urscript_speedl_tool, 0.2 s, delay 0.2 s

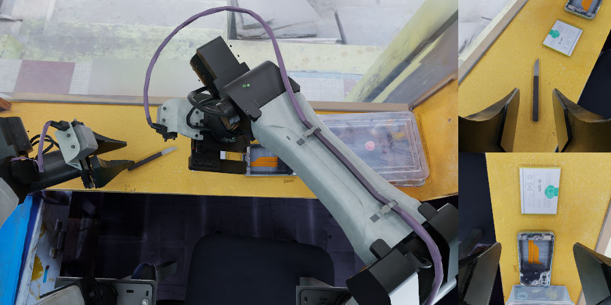R -8 589 177, -37 93 -1, 0 1 100, 86. L -209 606 165, 84 33 43, 46 -2 -89, 39. Camera 703, 0 96 27, 100 0 0

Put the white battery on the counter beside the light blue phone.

halt
